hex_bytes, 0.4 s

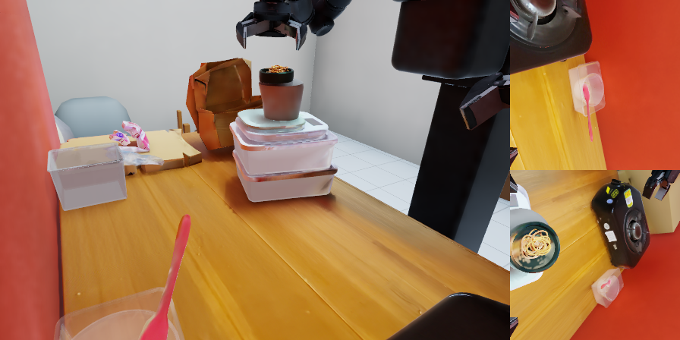R 35 44 705, -1 58 -81, -100 0 1, 107. L 208 88 248, -80 58 -17, -21 -1 98, 107. Camera 341, 1 41 91, 100 -2 0

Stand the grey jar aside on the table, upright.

81D7CC8058677FE7B2000800800800800800800000
